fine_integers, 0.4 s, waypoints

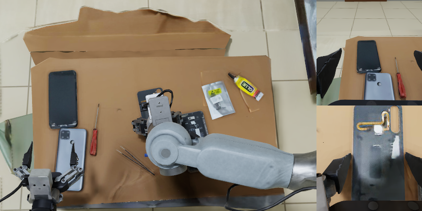R 494 -28 10, 50 3 -87, 6 -100 0, 73. L 415 220 156, 95 -13 -29, -13 -99 0, 92. Camera 118 16 1211, 32 -4 -95, -14 -99 0
49374,-2752,1037,-30163,-943,-8072,7290,41520,21994,15602,24542,-1688,18289,9220

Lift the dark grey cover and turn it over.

49411,-2708,3184,-30104,-1024,-8125,6568,41520,21994,15603,24541,-1688,18289,9220
